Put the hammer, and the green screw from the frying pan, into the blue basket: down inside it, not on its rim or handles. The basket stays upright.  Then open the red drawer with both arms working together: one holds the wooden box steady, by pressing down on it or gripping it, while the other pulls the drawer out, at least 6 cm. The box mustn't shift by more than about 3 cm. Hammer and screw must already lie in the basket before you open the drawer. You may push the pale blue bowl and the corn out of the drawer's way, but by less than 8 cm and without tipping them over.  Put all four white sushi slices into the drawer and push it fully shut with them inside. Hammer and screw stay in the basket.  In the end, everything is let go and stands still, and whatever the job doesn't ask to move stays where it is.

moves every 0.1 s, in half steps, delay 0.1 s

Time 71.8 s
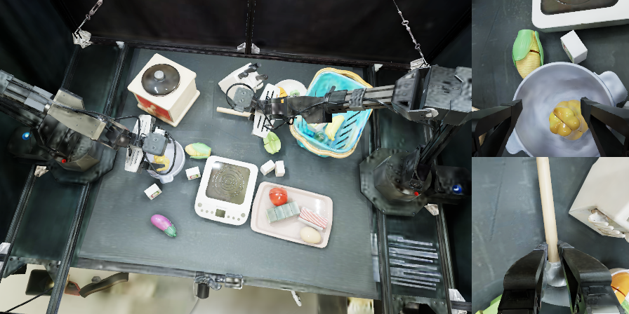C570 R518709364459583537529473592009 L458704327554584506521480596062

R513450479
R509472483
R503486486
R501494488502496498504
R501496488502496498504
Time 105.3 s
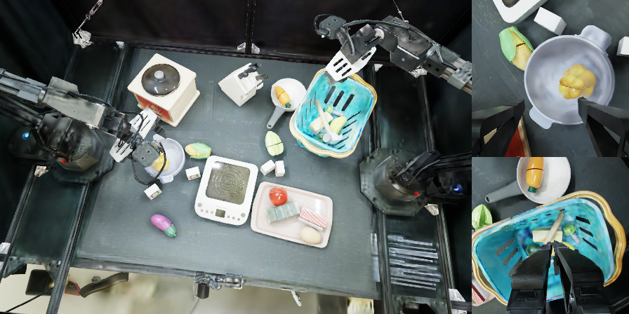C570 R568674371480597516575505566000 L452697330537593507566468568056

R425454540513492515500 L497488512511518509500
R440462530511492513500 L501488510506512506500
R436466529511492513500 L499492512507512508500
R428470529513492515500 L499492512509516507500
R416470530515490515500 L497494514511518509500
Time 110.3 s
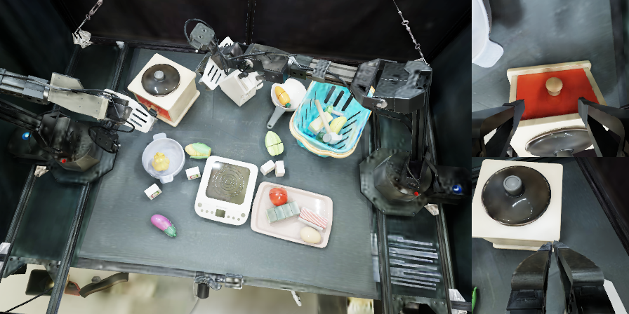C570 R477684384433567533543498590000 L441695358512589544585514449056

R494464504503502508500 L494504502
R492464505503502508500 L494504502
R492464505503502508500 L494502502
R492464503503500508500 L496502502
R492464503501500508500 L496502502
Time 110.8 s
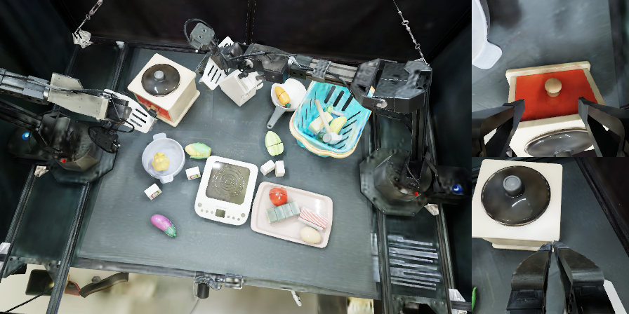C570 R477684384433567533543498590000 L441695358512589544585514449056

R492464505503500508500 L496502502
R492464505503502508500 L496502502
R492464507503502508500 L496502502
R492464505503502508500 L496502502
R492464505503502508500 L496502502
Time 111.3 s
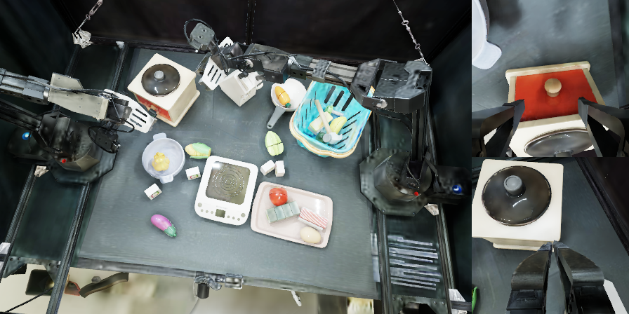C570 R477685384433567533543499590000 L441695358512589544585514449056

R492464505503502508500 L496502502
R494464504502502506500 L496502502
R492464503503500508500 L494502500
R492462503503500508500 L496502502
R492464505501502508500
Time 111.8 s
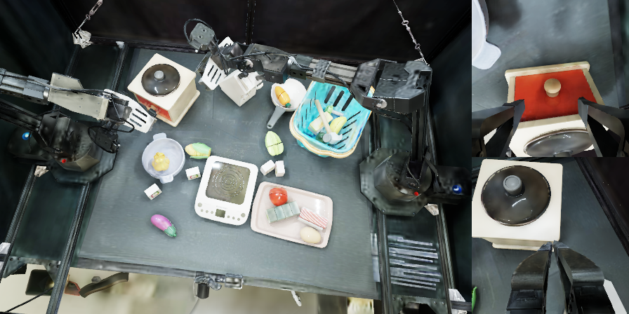C570 R477684384433567533543498590000 L441695358512589544585514449056

R492464503503500508500
R492464505503500508500
R483474509503502508500 L502508500507500516490
R471486510503502508500 L506512500516500529490
R467490512503502508500 L514512497523500534495
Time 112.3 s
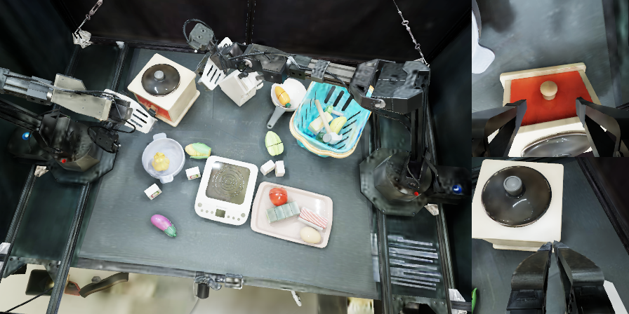C570 R475686385433567533543498590000 L440698359503588548584524451047

R465492511503500508500 L518510495523502536500
R469486510503500508500 L518512499523502534500
R477482512503502508500 L516514503523502534500
R481478509503502510500 L511522511513502519500
R484482507503502508500 L505524518506500506500
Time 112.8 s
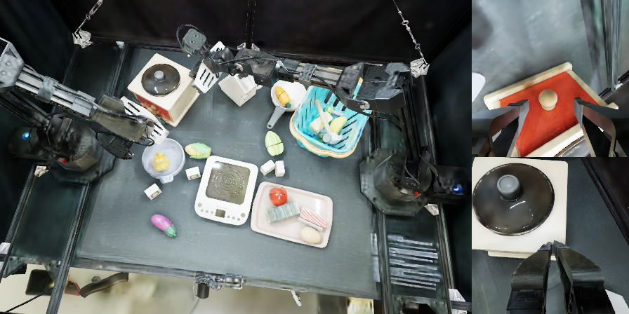C570 R471691386433567533543498590000 L441703360480576562572554456047

R486482505503500508500 L503524520
R490486505 L497520518
R490494505 L495518516
R492498505 L495514514
R492500503 L493512513
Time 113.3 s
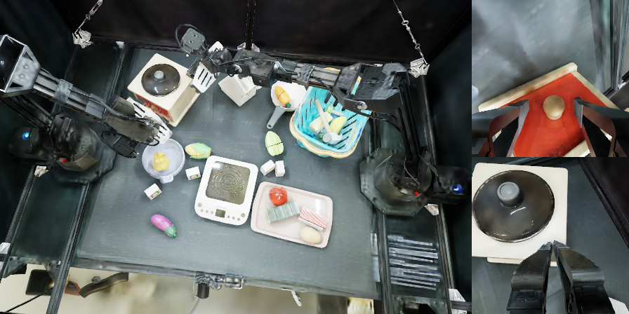C570 R469691387431564534543498590000 L441707363481576562572554457047

R496504504 L495508508
R496508502 L496504504
R496512500
R496516500
R496516500
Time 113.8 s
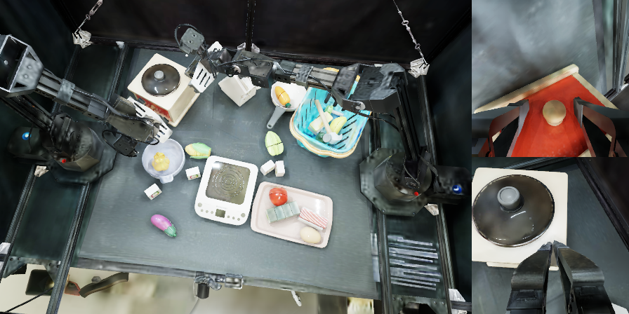C570 R468691388430562534543498590000 L441709364481576562572554456047

R500516500
R502518498
R502518498
R504514500
R504516500
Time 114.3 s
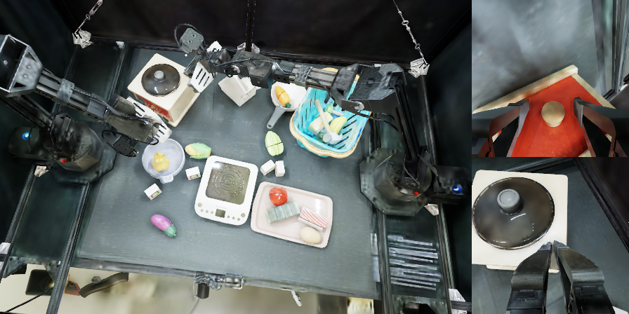C570 R467691388429562534543499590000 L441709364481576562572554457047

R502516498
R504516500
R504516498
R504514500
R504518498
R504514500
R504518498
R504518498
R504516500
R504516498
R504516500
R504516500
R504518498
R504516498
R504516500
R504516498
R504518498
R504516498
R504518500
R504516500
R504518500
R504518498
R504516498
R504514500
R502514498
R504516500
R504516498
R504518500
R504516500
R504522500
R504528496
R504528496 L500500500500500502460
R504524496496502496500 L500500500500502500460
R506526498496502494500 L502500500500500500468
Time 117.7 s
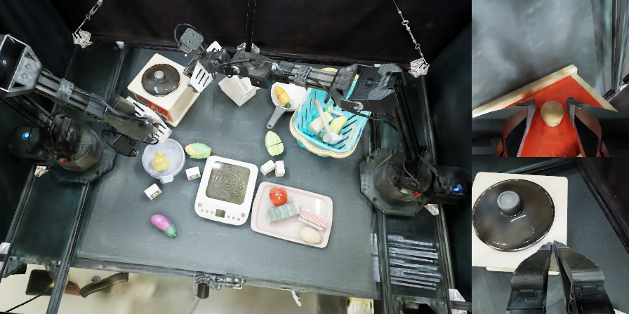C570 R467691388429561535543498590000 L440708365480576562573554458023

R506524498496502494500 L506502498498502500479
R506524496496500494500 L504502498498502500479
R508528495496500494500 L506500498498502498479
R508528495496500494500 L493500480
R506526496496500494500 L481502461
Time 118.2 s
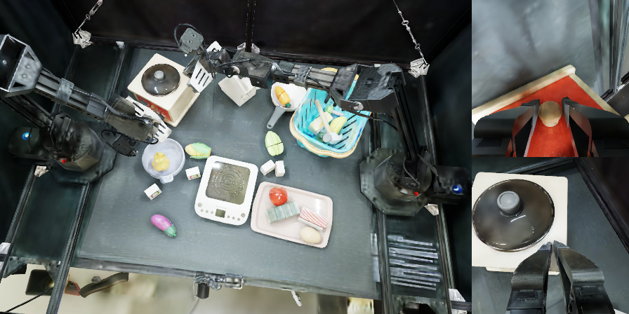C570 R467691388429561535543499590000 L440708364480576562573554457023

R506526496496500494500 L474502446
R506526496498502494500 L472502442
R508526495498502494500 L472502442
R508526495496500494500 L474502446
R508528495496500494500 L483500461
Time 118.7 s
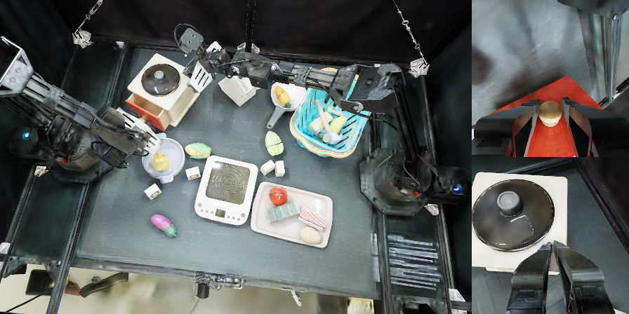C570 R467691388429561535543498590000 L434708353480576562573554457023

R506524496496500494500 L484500467
R508528495496500494500 L486502467
R506524498496500494500 L486502467
R506524498498502494500 L488502473
R506526496498502494500 L493500482
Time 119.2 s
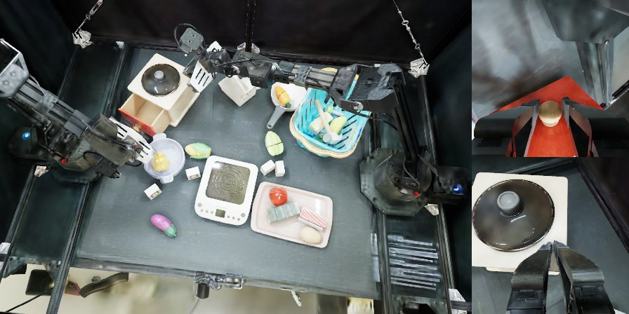C570 R467691388429561535543499590000 L430708348480576562573554457023

R508528495496500494500 L495500484
R508526495496500494500 L493502482
R506524496496500494500 L493502482
R506524496496500494500 L493502482
R508526495496500494500 L495502482
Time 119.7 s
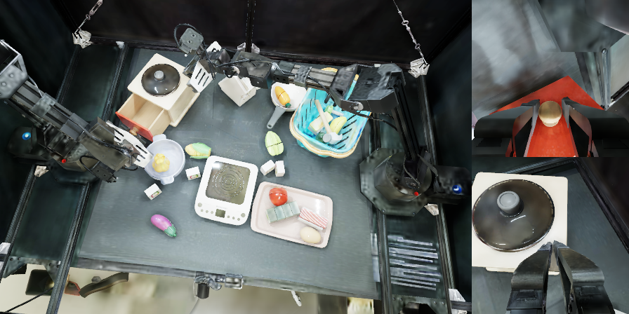C570 R467691388429561535543499590000 L429708345480576562573554457023

R508526497496500494500 L495502484
R506524498498502494500 L495502488
R506524496498502494500 L497502492
R506524498496500494500 L500502494
R506524496496500494500 L500500494
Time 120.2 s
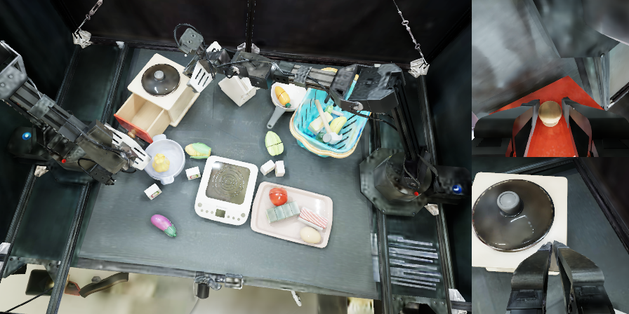C570 R467691388429561535543498590000 L428708344480576562573554457023

R508528497496500494500 L500502494
R508528495496502494500 L502502496
R508526497496502494500
R508526495498500494500
R508526495496500494500
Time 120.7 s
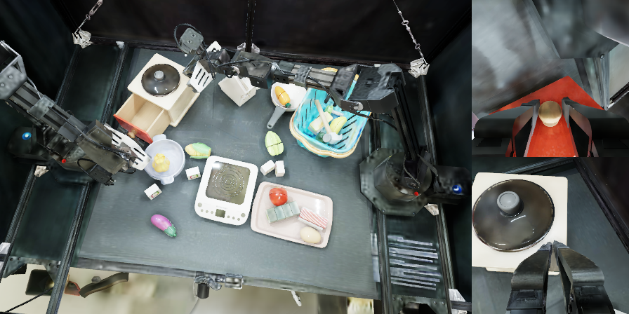C570 R467691388429561535543499590000 L428708343480576562573554457023

R508526495496500494500
R506524498496500494500
R506526496496500494500
R506526496498502494500
R508528495498502494500
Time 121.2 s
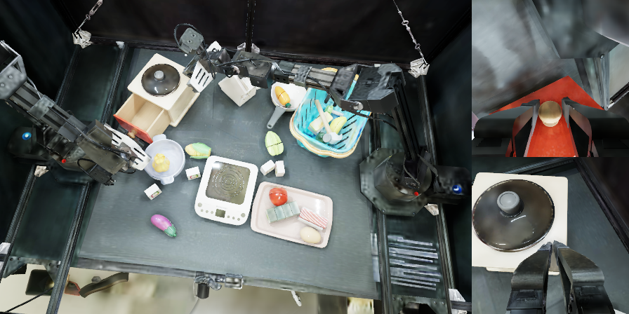C570 R467691388429561535543499590000 L428708343480576562573554457023

R508528495496500494500
R508526495496500494500
R508526495496500494500
R508526495496500494500
R508526495496502494500
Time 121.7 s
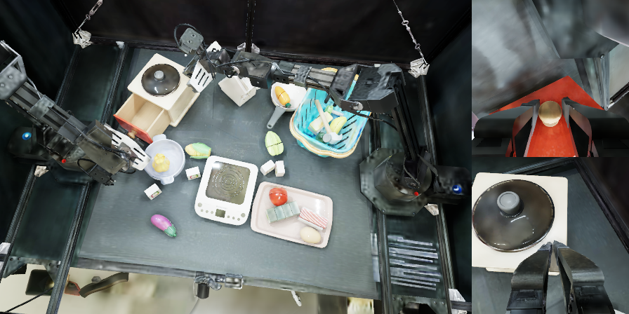C570 R467691388429561535543499590000 L428708343481576562573554457023

R508518495496500494500 L500500498500500500520
R508510495496500494500 L500500498500502500520
R506508496496500494500 L500500498500502500516
R508512495498500494500
R518490493498502494500 L503476484
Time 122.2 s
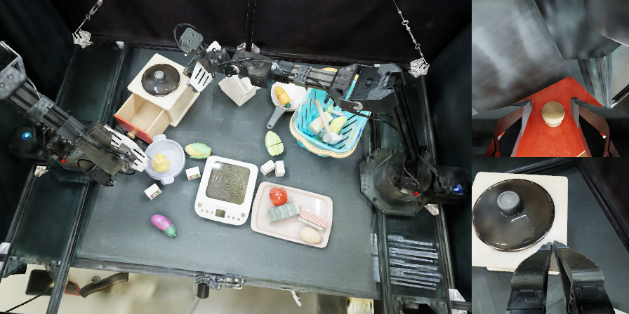C570 R467691388429562534543499590000 L429708343482576562573553456041

R525466486498502494500 L508454467
R550436464498504498540 L520436446493506490500
R564408445500504502540 L527432434485514481500
R562396439503504508540 L525454434482518479509
R554398442505504510530 L524476440485516481509
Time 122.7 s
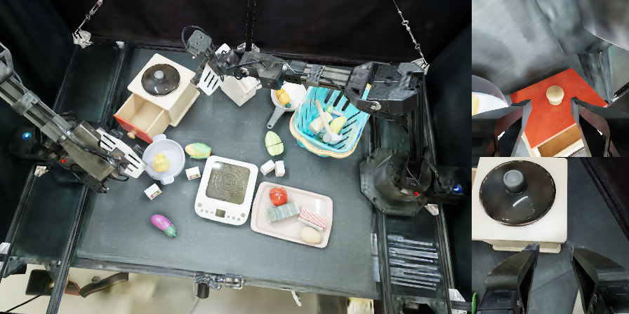C570 R477685380433566534545499589044 L431698332492581558573544448045

R551410450505504512517 L524490444487514481505
R536428467505502510506 L519494459489510487500
R538430467505504510500 L519498457489510487500
R543430461505506510500 L522504450487510483500
R549422450505504510500 L528508438485512481500
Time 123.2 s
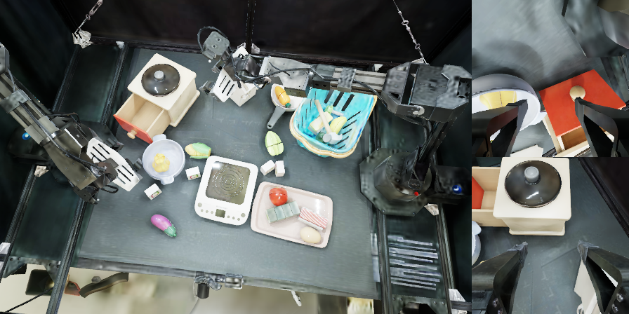C570 R487676371433564537548499588060 L434699322507586551572531438050

R537432463505502510500 L523504452489510487500
R539438463505502508500 L523504452489510487500
R549446458503504508500 L524506446489510483500
R554442448503504508500 L527508436485514481500
R541450461505502508500 L522504450489512487500
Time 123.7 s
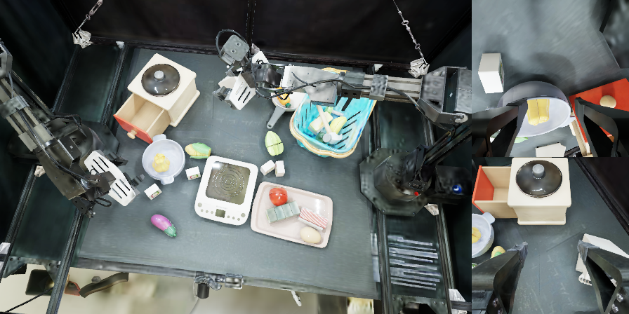C570 R497667361432562539550499587060 L438702311521588542569518430050

R541458461505502508500 L523504456491508487500
R551464456503504508500 L523504454489508485500
R558464448502506506500 L522504448489510485500
R543468459504502506500 L519500459491508489500
R545478461504502506500 L516498469493506490500
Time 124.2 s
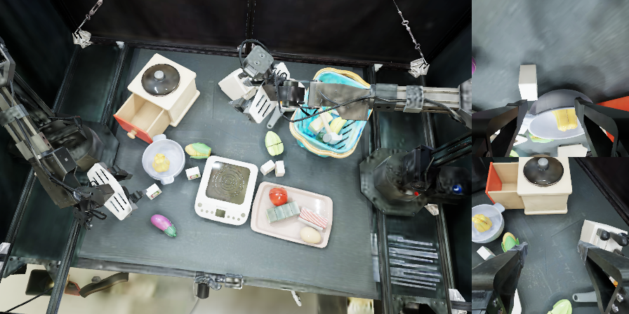C570 R507663350432560542551499586060 L441704303531589535564507424050

R553482458502504506500 L516498475493504492500
R558482448502504506500 L514498475493504492500
R543484457502502506500 L515496479494502494500
R543486459504502506500 L511494485496502494500
R551488458504506504500 L509494491
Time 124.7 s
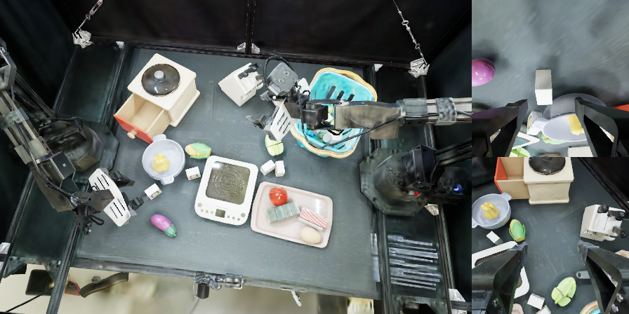C570 R518662341431558544554500584060 L442705299535588531562502422050

R558488448502504504500 L507494491
R543490461 L508494493
R545494463502504504500 L506494496
R551498458504506504500 L508494493
R558498448504504504500 L506494496
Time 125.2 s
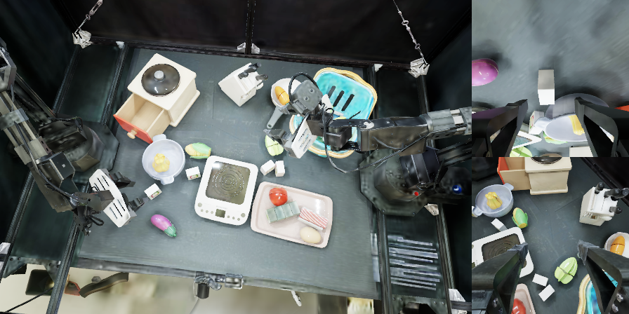C570 R530662330432557546557500582060 L442705299536588530562502422050

R541496461 L506494496
R542500465502504504500 L506494496
R549504462502506504500 L506494496
R558508450504506504500 L506494496
R541504463504504504500 L506494496
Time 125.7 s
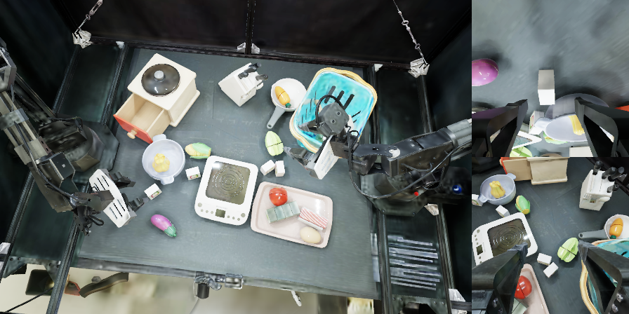C570 R541663319432555548558501581060 L442705299536588530562502422050

R540508465504504504500 L506494496
R547512462504506504500 L506494496
R555516450506504504500 L506494496
R539510463506502502500 L506494496
R540512467506504502500 L506494496
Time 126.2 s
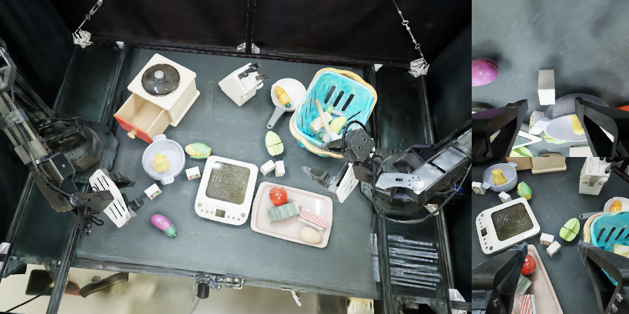C570 R551666309432554549559501581060 L443705299536588530562501422050

R546518465504508504500 L506494496
R551520454504506504500 L506494496
R538516465506502502500 L506494496
R532512476506504502500 L506494496
R527510480504506504500 L506494496
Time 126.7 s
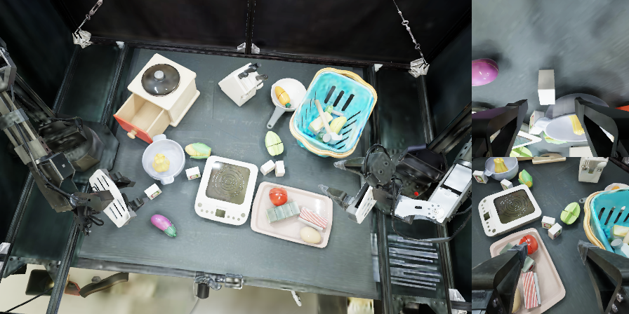C570 R561670301433553552562501579060 L443705299536588530562501422050

R526510478504504504500 L506494496
R521508480 L506494496
R517506487 L506496498
R512504493 L504498498
R510502495
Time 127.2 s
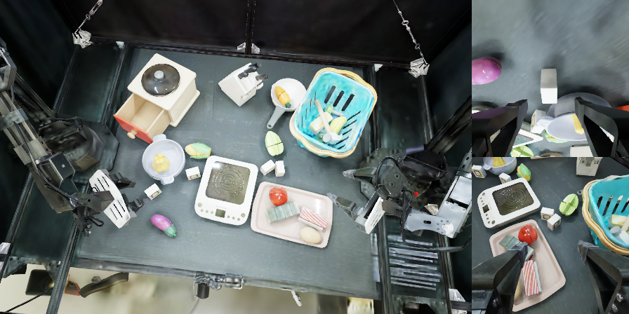C570 R565672297433552553562501578060 L443704298537588530562501421050

R508502495
R508502493
R507502491502504504500
R508502493
R506498496
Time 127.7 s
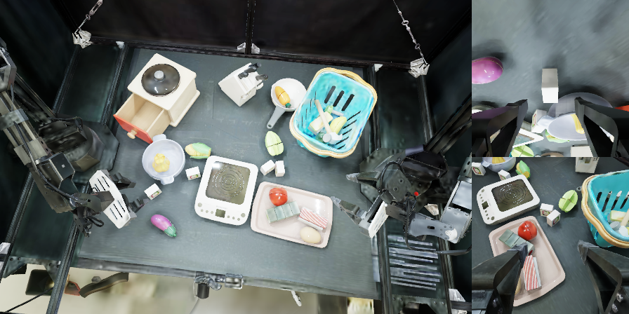C570 R568674295433552554563501578060 L443704298537588529562500422050

R502496498
R498496498
R496494498
R496494498
R496494498
R496494498
R496494498
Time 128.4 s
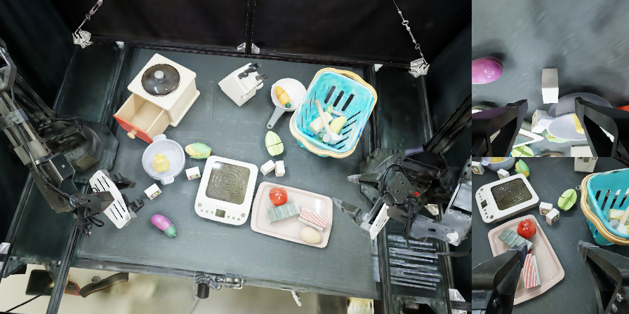C570 R568674295434552554563500577060 L443704298537588529562500422050

R496494500
R498496500
hold
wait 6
L503518508
L505532516
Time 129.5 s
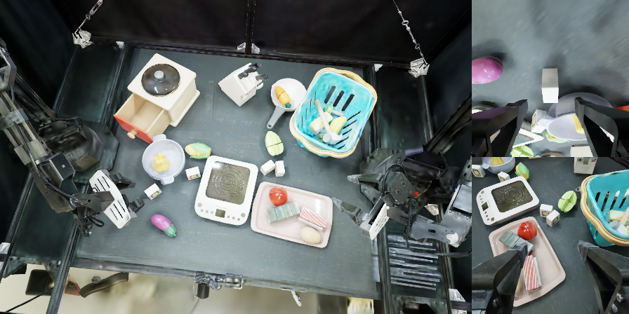C570 R568673295433551555564501577060 L444704298537588529562500422050

L504538522
L503536520
L503534518
L503530516
L499526516
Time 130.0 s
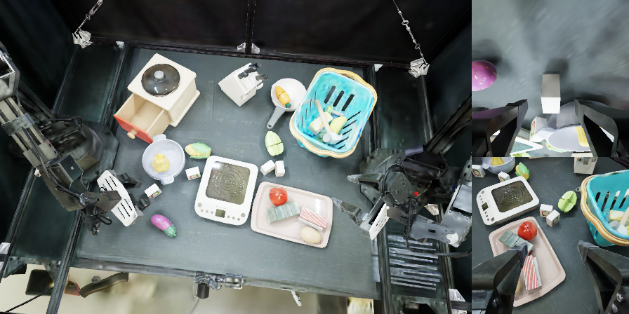C570 R568673295433551555564501577060 L446711300537588529562499422050

L497520516
L497518514
L499518514
L499520514
L497518514
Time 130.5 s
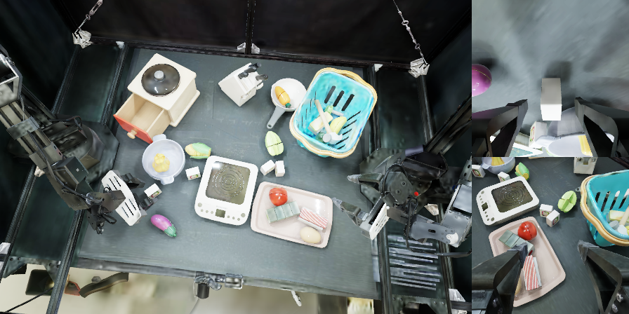C570 R568673295433551555564501577060 L447713301537588529562499422050

L495514514
L493510513
L493508513504502504460
L493508511504502504460
L491508511504500504465
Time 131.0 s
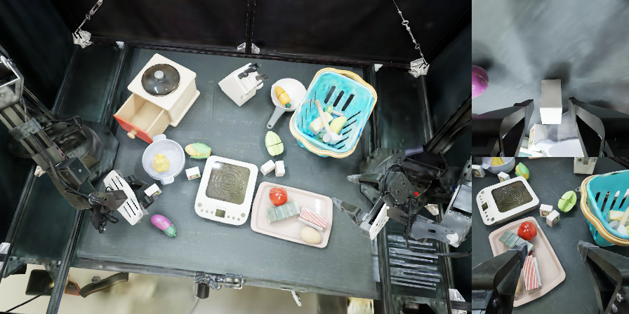C570 R568673295433551555564501577060 L448714301537588529562499422020

L491508511502500502481
L493506509502502502481
L493506509502502502481
L493506509
L491506509
L491506509
L491506509
L493506509
L493506509
L493506509
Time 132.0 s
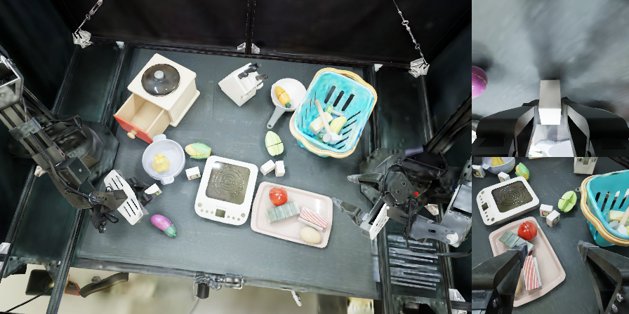C570 R568673295433550555564501577060 L448714301538588528562499421020

L493506509
L493506509
L492506507
L492504507
L495504508
L494504506
L494506506
L494506506
L494506506
L494506506
L494506506
L494504506
L496476504
L498448502
L500418500502494504490
L505400492500488504490
L499394520501478508490
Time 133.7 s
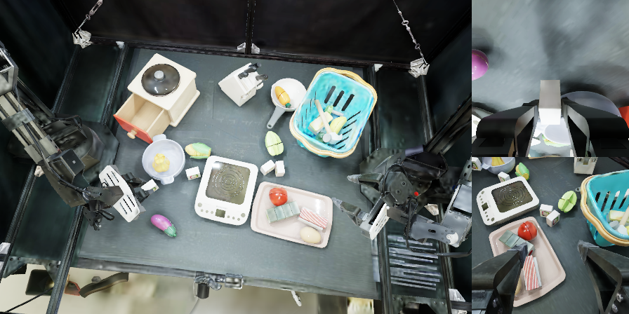C570 R568673295433550555564501577060 L447703303535588532564503423020

L492392551503470512490
L489414569503470514490
L489438569501474512490
L489452567501476510490
L493466545500484506490
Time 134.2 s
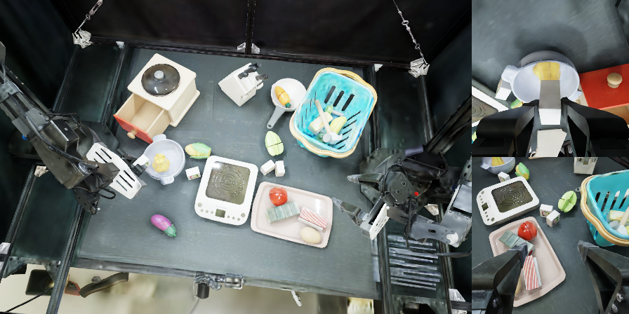C570 R568673295433550555564501577060 L444687317519590540577511438020

L494478549500486506490
L490484561500484506490
L488486577501478508490
L488494557501484508490
L488500557503486510490
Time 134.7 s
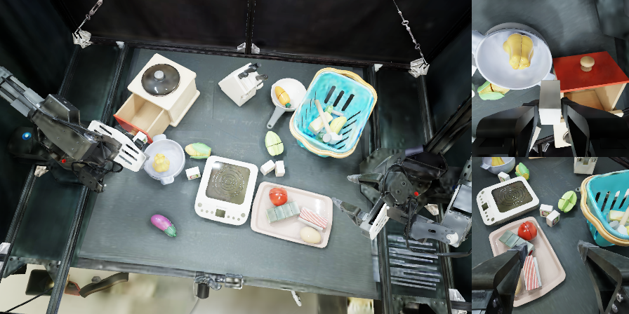C570 R568673295433550555564501577060 L443683330510590542585515449020

L485502565503486510490
L482502578505482512490
L486502559503484508490
L488504549503488508490
L491506545503490508490
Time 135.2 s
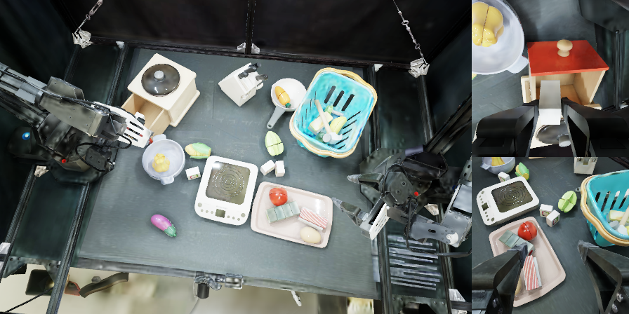C570 R568673295433550555564501577060 L440683343500590544589520458020

L491506545503488508490
L493506537502490506490
L494506529503494508490
L495504518502498506490
L497508514
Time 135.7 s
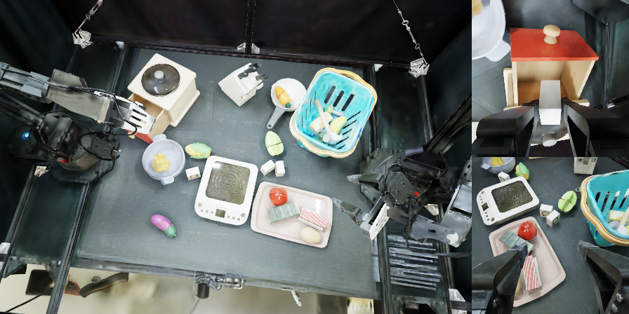C570 R568673295433550555564501577060 L438683350494589545591523466020

L497512512
L497514514
L497512514
L497512512
L497510510
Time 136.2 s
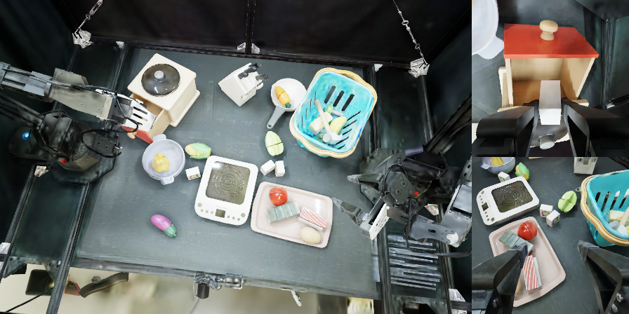C570 R568673295433551555564501577060 L438685353494589545591524466020

L499508508
L498504504
L498504502
hold
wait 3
L499522512
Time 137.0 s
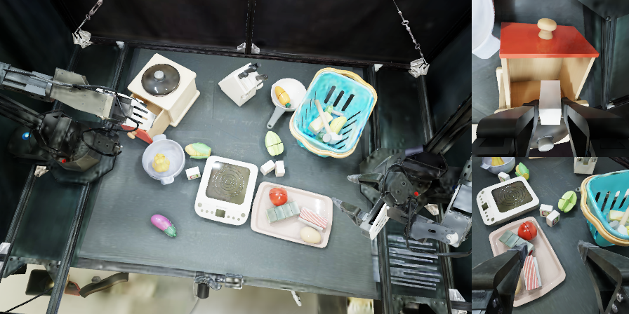C570 R568673295433551555564501577060 L438686354494589545591524465020

L496542522
L494560531
L494564532
L496544522
L495538518
